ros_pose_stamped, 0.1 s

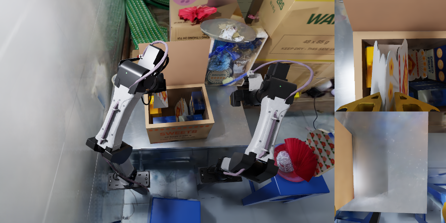R 253 -319 295, 47 0 -88, 0 -100 0, 94. L 296 65 369, 53 -12 -84, -2 -99 13, 7. Camera -141 39 927, 49 -2 -87, -6 -100 -1
right_pose: {position: {x: 0.2525, y: -0.3194, z: 0.2952}, orientation: {x: 0.971, y: 0.000, z: 0.240, w: 0.000}}
right_gripper: {position: 0.0936}
left_pose: {position: {x: 0.2963, y: 0.0649, z: 0.3691}, orientation: {x: 0.958, y: 0.009, z: 0.278, w: 0.066}}
left_gripper: {position: 0.0066}

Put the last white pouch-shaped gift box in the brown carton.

right_pose: {position: {x: 0.2526, y: -0.3194, z: 0.2951}, orientation: {x: 0.971, y: 0.000, z: 0.239, w: 0.000}}
right_gripper: {position: 0.0940}
left_pose: {position: {x: 0.3042, y: 0.0450, z: 0.3638}, orientation: {x: 0.956, y: 0.025, z: 0.287, w: 0.059}}
left_gripper: {position: 0.0028}
